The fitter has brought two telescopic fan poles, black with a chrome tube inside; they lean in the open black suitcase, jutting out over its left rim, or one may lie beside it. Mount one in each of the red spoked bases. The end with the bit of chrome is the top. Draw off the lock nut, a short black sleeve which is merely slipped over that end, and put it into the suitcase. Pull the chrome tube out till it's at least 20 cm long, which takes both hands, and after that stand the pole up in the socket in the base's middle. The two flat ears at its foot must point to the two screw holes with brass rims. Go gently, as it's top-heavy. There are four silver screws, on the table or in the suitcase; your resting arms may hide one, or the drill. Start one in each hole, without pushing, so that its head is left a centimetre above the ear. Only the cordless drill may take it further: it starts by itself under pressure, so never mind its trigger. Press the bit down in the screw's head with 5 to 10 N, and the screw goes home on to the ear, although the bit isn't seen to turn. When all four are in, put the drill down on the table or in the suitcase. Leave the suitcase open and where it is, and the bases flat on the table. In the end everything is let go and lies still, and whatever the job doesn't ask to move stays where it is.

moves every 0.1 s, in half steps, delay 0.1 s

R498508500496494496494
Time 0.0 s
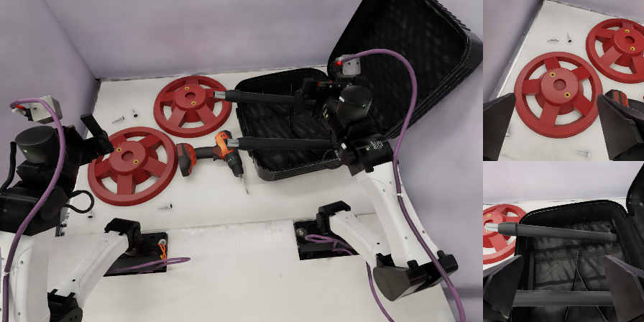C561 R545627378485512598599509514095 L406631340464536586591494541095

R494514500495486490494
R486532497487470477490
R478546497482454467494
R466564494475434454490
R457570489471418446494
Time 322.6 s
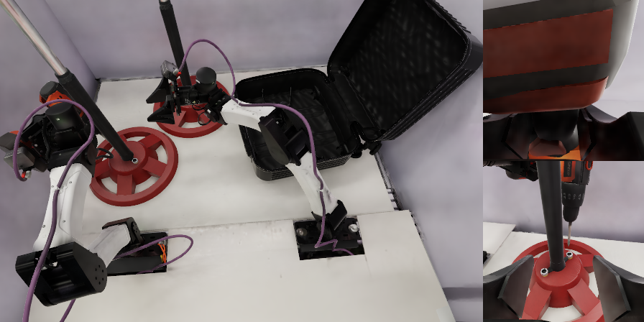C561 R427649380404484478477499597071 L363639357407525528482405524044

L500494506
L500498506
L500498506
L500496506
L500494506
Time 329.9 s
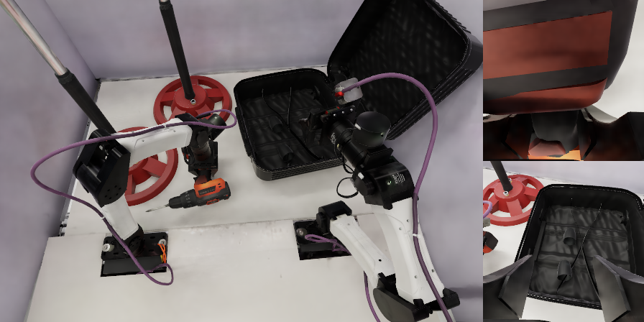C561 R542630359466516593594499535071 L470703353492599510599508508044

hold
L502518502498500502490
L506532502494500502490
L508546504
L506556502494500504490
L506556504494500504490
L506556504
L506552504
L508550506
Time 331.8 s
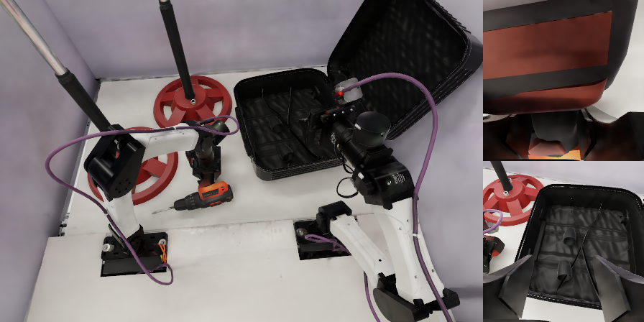C561 R542630359466516593594499535071 L471712355492599509599508508044

L498530496
L498530496
L498528496
L498520498
L498520498
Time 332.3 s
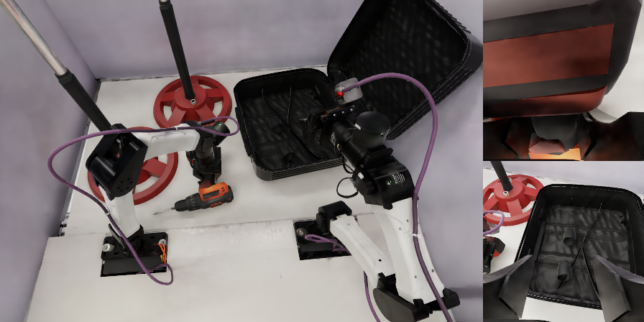C561 R542630359466516593594499535071 L471714355491599508599508508045

L498520498
L498520498
L498520498498500502536
L498518498498500502536
L498520498498500502535
L494516498498500504505
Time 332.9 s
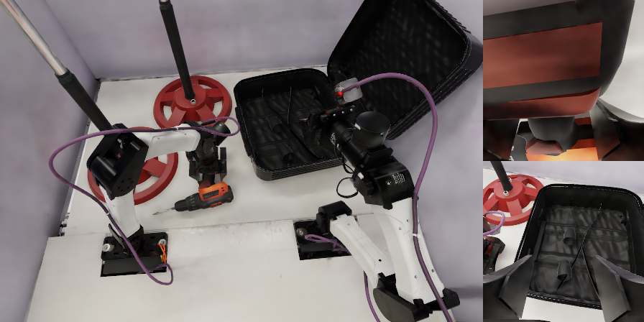C561 R542630359466516593594499535071 L472714354492599507599507508078

L494512498
L494512498
L494512498
L494504498
L494496498
L496474496
L496452494
L498420494
L500392492
L499376490
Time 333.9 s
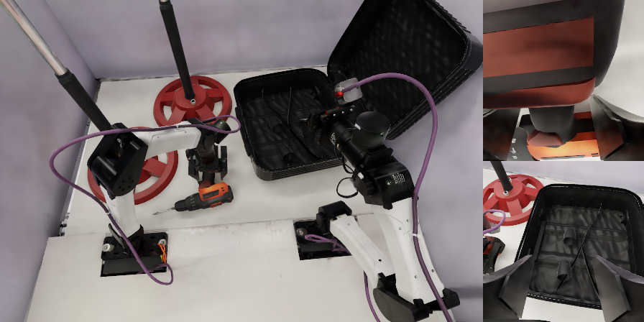C561 R542630359466516593594499535071 L472711354491599505599508508080

L497368486
L491384481
L487404479
L483436477
L485456481
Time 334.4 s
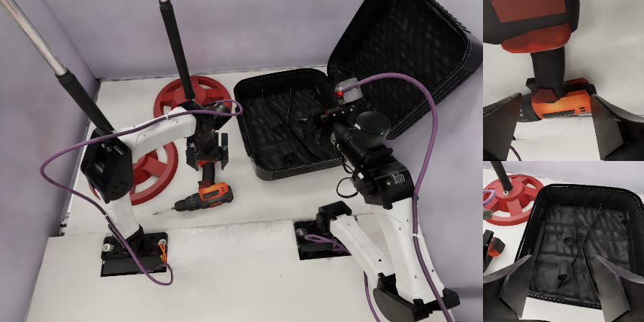C561 R542630359466516593594499535071 L474694355492599506599507508080

L489466485
L493468490
L496468494
L498468494506500498500
L498470496506500498500
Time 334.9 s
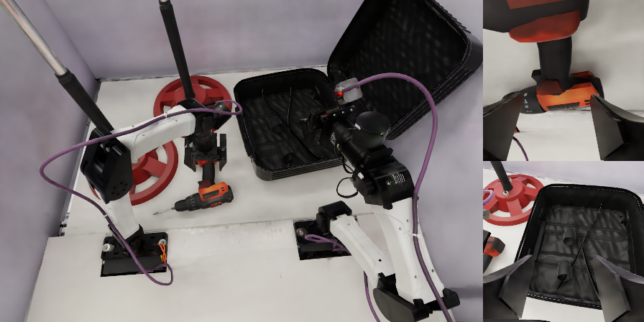C561 R542630359466516593594499535071 L473693353490599504599510508080

L498478498
L496490502
L496502502
L498508502
L498506502
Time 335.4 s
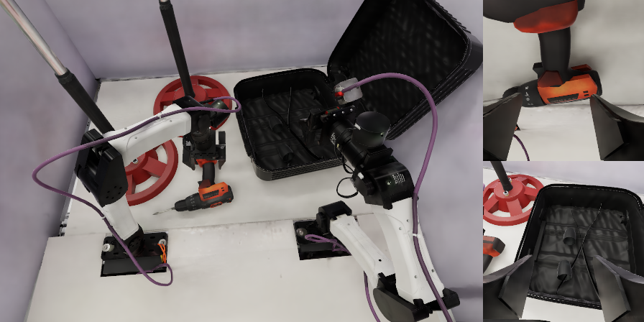C561 R542630359466516593594499535071 L473688353491599507599508508080

L500506502
L500506502
L500506500
L500506500
L500506500
L500506500
L500506500
L500506500
L500506500
L500506500
L500506500
L500504500
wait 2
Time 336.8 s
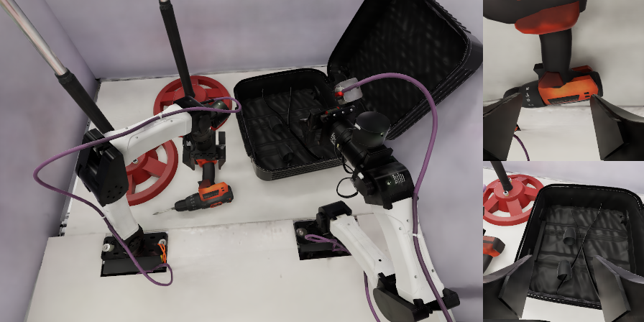C561 R542630359466516593594499535071 L473689353491599507599509508080

hold
hold
hold
hold
hold
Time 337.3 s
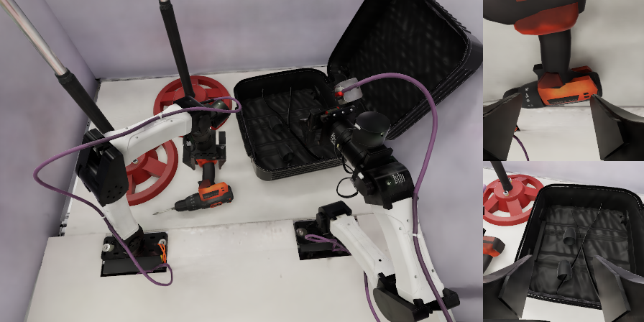C561 R542630359466516593594499535071 L473689353491599507599509508080

hold
hold
hold
hold
hold
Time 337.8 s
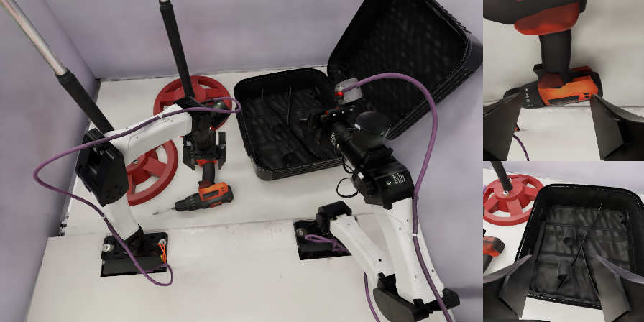C561 R542630359466516593594499535071 L473689353491599507599509508080

done
